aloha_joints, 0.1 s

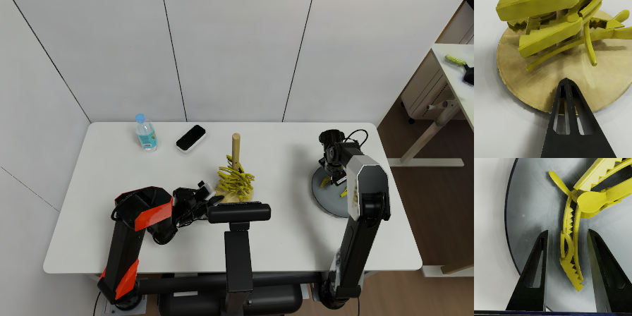R joints 3 110 -79 40 -16 62, 367 -364 36, 24 -27 -93, -88 -48 -8, 29. L joints -43 118 -18 -82 -12 8, 285 36 15, 54 -76 -37, -82 -57 -2, 0. Camera -151 5 953, 54 -2 -84, -1 -100 2
[-0.758, 2.060, -0.312, -1.435, -0.205, 0.137, 0.00, 0.048, 1.920, -1.373, 0.696, -0.284, 1.075, 0.30]

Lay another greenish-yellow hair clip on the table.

[-0.754, 2.075, -0.304, -1.380, -0.206, 0.137, 0.00, 0.051, 1.935, -1.319, 0.638, -0.279, 1.072, 0.30]
